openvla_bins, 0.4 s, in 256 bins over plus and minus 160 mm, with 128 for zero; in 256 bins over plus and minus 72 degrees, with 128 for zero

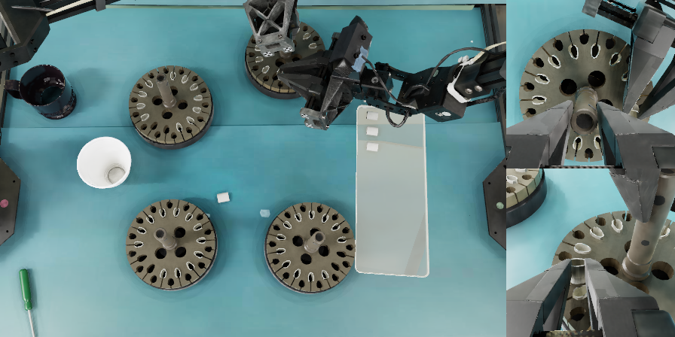R 53 -155 817, -86 -25 44, 39 -88 26, 8. L 61 -217 776, 41 25 88, 0 96 -28, 16. Camera 797, 1 -28 -96

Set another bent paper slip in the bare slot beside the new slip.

128 128 127 128 128 128 0 128 128 128 128 128 128 0
